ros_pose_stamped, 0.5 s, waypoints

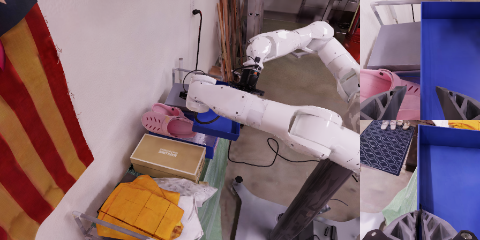R 433 -8 238, 5 70 -71, 97 13 20, 2. L 592 41 271, 17 -69 -70, -99 -12 -11, 40. Camera 421 763 889, 24 -68 -70, -94 -33 0
right_pose: {position: {x: 0.4334, y: -0.0078, z: 0.2378}, orientation: {x: -0.578, y: -0.721, z: -0.315, w: 0.216}}
right_gripper: {position: 0.0020}
left_pose: {position: {x: 0.5919, y: 0.0413, z: 0.2715}, orientation: {x: 0.678, y: -0.626, z: 0.322, w: 0.213}}
left_gripper: {position: 0.0404}

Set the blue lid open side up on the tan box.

right_pose: {position: {x: 0.4330, y: -0.0076, z: 0.2381}, orientation: {x: -0.578, y: -0.721, z: -0.315, w: 0.217}}
right_gripper: {position: 0.0000}
left_pose: {position: {x: 0.5966, y: 0.0212, z: 0.2522}, orientation: {x: 0.677, y: -0.626, z: 0.320, w: 0.215}}
left_gripper: {position: 0.0000}
